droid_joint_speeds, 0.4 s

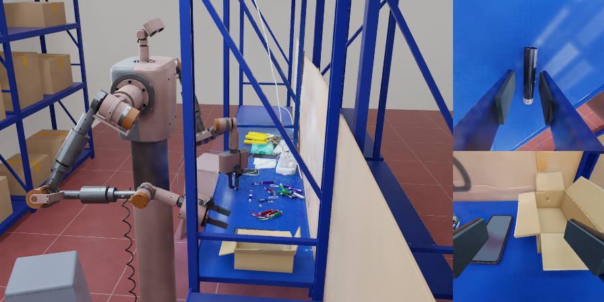R joints 60 -74 -80 -121 20 23 1, 371 -407 115, 94 1 -34, 1 -100 -3, 78. L joints -111 -97 153 -100 -17 115 -19, 356 90 21, 0 0 -100, -77 -63 0, 25. Camera 518 -1777 867, -10 93 -34, 99 10 0

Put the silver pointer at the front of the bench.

[0.00, 0.00, 0.00, 0.00, 0.00, 0.00, 0.00, 0.00, -0.04, -0.03, -0.02, -0.06, -0.03, 0.11, -0.02, 0.68]
